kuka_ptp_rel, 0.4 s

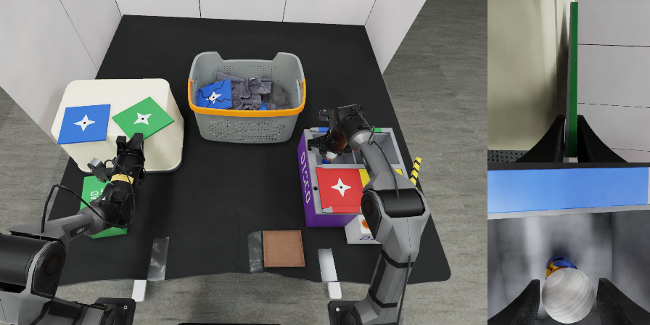R joints 5 123 -104 -12 66 12, 470 -298 105, 17 -14 -98, -5 -99 13, 43. L joints -7 96 -32 -6 -56 -90, 431 267 220, 100 -3 -9, 9 0 100, 7. Camera -4 -7 857, 50 -2 -87, 1 -100 2

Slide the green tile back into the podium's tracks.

R: PTP_REL {A1 0.07, A2 -0.83, A3 -1.18, A4 -0.02, A5 1.28, A6 0.16}
R: GRIP(54.4)
L: PTP_REL {A1 -6.57, A2 -5.58, A3 0.02, A4 -0.48, A5 0.54, A6 1.12}
L: GRIP(0.0)
